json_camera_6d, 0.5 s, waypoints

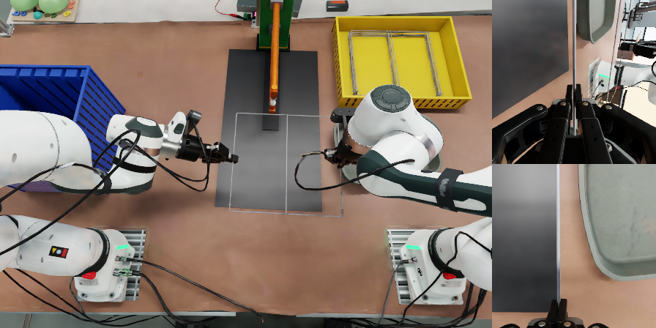R 284 1 884, 3 35 94, 100 4 -5, 4. L -38 -15 901, 89 23 41, 46 -26 -85, 6. Camera 1041, -3 -33 -94
{"right": {"position": [0.284, 0.001, 0.884], "rotation": [0.056, -0.936, 0.349, 0.998, 0.041, -0.052], "gripper": 0.004}, "left": {"position": [-0.038, -0.015, 0.901], "rotation": [0.085, -0.938, 0.336, 0.457, -0.263, -0.850], "gripper": 0.006}}

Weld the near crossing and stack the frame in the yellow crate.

{"right": {"position": [0.292, -0.004, 0.885], "rotation": [0.045, -0.934, 0.355, 0.998, 0.029, -0.051], "gripper": 0.000}, "left": {"position": [-0.048, -0.018, 0.897], "rotation": [0.086, -0.937, 0.338, 0.459, -0.263, -0.849], "gripper": 0.045}}
